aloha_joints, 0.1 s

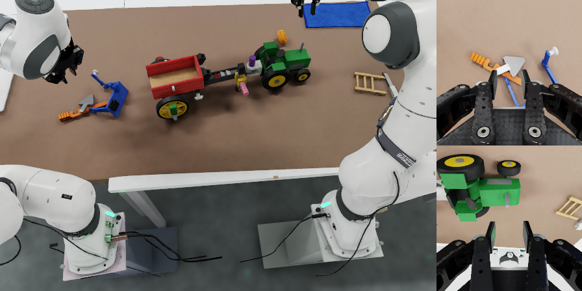R joints -2 24 15 -75 -6 77 5, 570 -321 236, -35 -9 -93, 17 -99 3, 39. L joints -21 -39 9 -156 29 126 -73, 391 444 183, 23 26 -94, 77 -64 1, 35. Camera -235 17 914, 44 -3 -90, -6 -100 0
[-0.374, -0.680, 0.160, -2.718, 0.498, 2.208, -1.281, 0.40, -0.039, 0.415, 0.262, -1.302, -0.113, 1.348, 0.081, 0.45]

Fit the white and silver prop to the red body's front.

[-0.374, -0.680, 0.160, -2.718, 0.498, 2.208, -1.281, 0.41, -0.034, 0.432, 0.249, -1.298, -0.090, 1.349, 0.077, 0.46]
